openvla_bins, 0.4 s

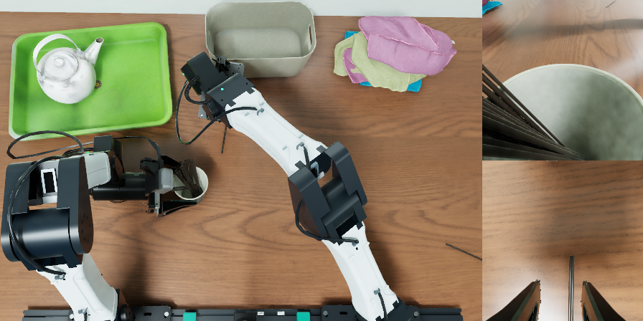R -37 -124 948, 0 -11 99, 99 16 2, 25. L -108 56 867, 96 2 27, 7 94 -32, 66. Camera 904, 3 -33 -94

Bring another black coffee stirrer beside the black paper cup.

128 131 134 128 128 128 73 128 128 128 128 128 128 183
